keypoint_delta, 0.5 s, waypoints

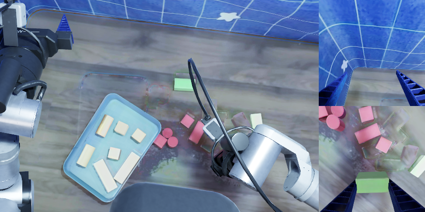R 179 1064 88, -11 98 13, 76 0 65, 60. L -260 803 366, 4 47 88, 100 1 -5, 103. Camera 1135, 0 98 20, 100 0 0

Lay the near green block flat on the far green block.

R432483654516500556525500474
